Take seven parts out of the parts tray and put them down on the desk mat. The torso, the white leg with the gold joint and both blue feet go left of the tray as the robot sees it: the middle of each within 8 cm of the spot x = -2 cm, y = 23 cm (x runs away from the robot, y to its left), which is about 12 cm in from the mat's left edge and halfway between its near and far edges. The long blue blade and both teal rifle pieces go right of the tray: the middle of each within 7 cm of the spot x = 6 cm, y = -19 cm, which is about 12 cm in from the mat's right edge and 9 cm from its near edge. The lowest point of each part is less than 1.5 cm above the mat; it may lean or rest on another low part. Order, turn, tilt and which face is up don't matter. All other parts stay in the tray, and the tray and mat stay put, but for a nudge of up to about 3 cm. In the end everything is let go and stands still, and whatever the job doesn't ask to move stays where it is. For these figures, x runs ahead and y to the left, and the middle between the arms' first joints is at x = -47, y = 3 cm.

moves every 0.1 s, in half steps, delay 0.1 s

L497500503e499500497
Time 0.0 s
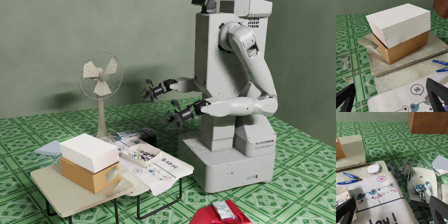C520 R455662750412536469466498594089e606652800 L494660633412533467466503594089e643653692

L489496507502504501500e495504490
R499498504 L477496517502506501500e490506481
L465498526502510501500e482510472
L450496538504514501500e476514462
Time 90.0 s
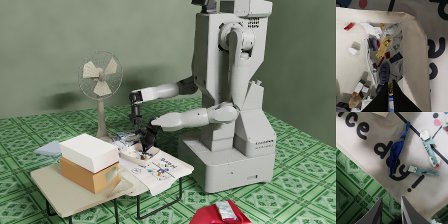C520 R449715746507594468402512514022e544658805 L464733700468592521555500584006e587661688

L491464488
L490478492
L495490496
L495490496
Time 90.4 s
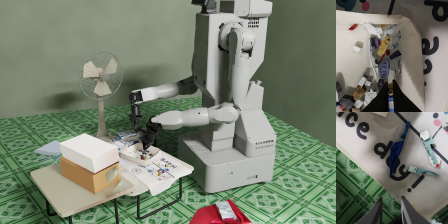C520 R449715746507594468402512514022e544658805 L464729699468592521555500584006e588661686

L495490496
L497492497
L496494499
hold
hold
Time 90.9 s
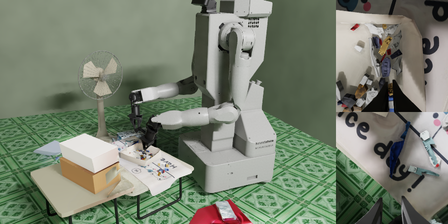C520 R449715746507594468402512514022e544658805 L464729699468592521555500584006e588661686

hold
L501486490
L505474480
L515456446
L526448422
L530464409e536502460
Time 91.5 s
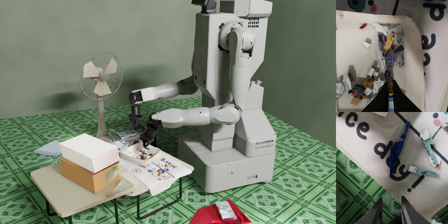C520 R449715746507594468402512514022e544658805 L465722694468592523556499583006e590662682

L535488413e535502474
L536500436
L539500457
L535500438
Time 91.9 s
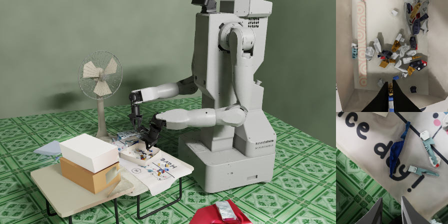C520 R449715746507594468402512514022e544658805 L471718678468592521555500583006e596662674

L534502429e527500489
L534506429e525500494
L534508440
L533508455
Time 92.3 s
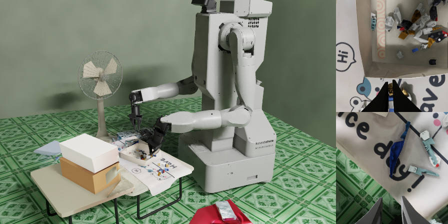C520 R449715746507594468402512514022e544658805 L476718662467593519554501584006e601662670

L526534463
L519562464
L513558488
L509552510e492502527
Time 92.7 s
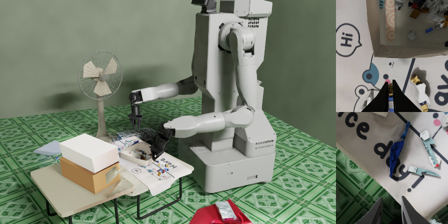C520 R449715746507594468402512514022e544658805 L480724654468593519555502584006e603661668

L500548513e487504529
L498544512
L501532509
L499512504
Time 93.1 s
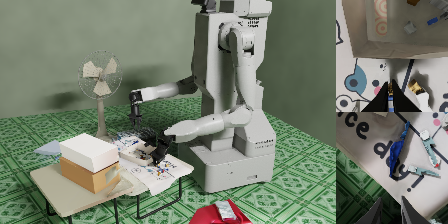C520 R449715746507594468402512514022e544658805 L482733656469593521555500583006e602662672

L495502502
L497502503502500501515
L499502504502500501515
L499502504502500501511
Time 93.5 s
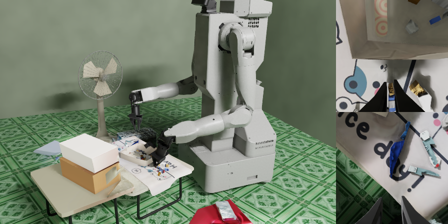C520 R449715746507594468402512514022e544658805 L482734656468593521556500583014e601662672

L499502504
L498502506
L499500504
hold
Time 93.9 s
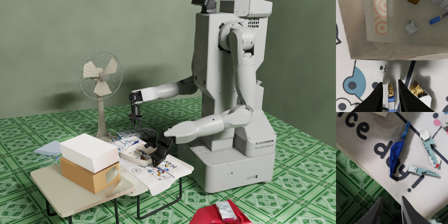C520 R449715746507594468402512514022e544658805 L481734656468592521555500583020e601662672

L500488500
L500476500
L504446495
L511424487
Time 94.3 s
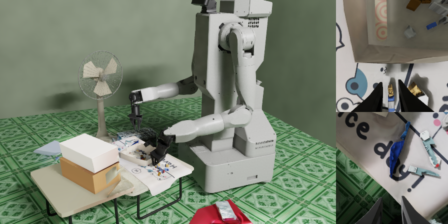C520 R449715746507594468402512514022e544658805 L481730657468592522555499583020e602662671

L518408474
L523404470
L517442476
L507480486e510500497
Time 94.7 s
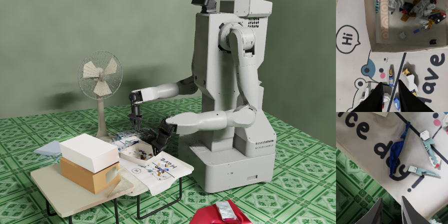C520 R449715746507594468402512514022e544658805 L483711653467592523556499583020e606661667

L508506496e503502510
L506506506
L504504506
L504502501
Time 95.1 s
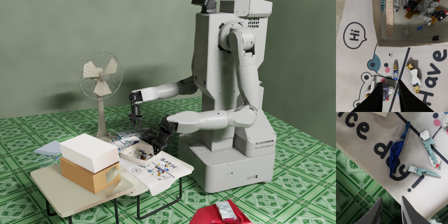C520 R449715746507594468402512514022e544658805 L483712652467592522555500584020e606661666

L504502501
hold
hold
hold
hold
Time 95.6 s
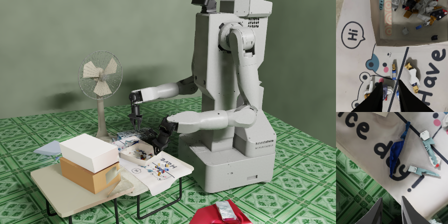C520 R449715746507594468402512514022e544658805 L484712652468592522555500583020e607661666

hold
hold
hold
hold
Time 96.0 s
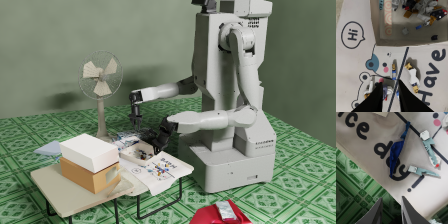C520 R449715746507594468402512514022e544658805 L484712652468592522555500583020e607661666

hold
hold
hold
hold
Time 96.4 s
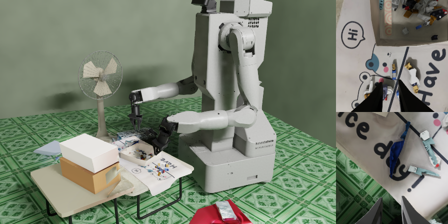C520 R449715746507594468402512514022e544658805 L484712652468592522555500583020e607661666

done
